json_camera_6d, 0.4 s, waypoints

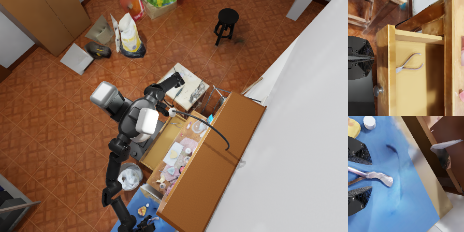R -178 848 1344, 35 14 93, 41 87 -29, 42. L -64 -4 1721, 52 59 62, -57 78 -26, 0. Camera 1705, 0 -32 -95
{"right": {"position": [-0.178, 0.848, 1.344], "rotation": [0.844, -0.479, -0.241, 0.410, 0.866, -0.286], "gripper": 0.042}, "left": {"position": [-0.064, -0.004, 1.721], "rotation": [0.634, 0.220, -0.742, -0.574, 0.776, -0.260], "gripper": 0.000}}

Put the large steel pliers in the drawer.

{"right": {"position": [-0.178, 0.851, 1.362], "rotation": [0.844, -0.479, -0.242, 0.411, 0.866, -0.284], "gripper": 0.041}, "left": {"position": [-0.063, -0.004, 1.721], "rotation": [0.632, 0.221, -0.743, -0.575, 0.777, -0.258], "gripper": 0.000}}
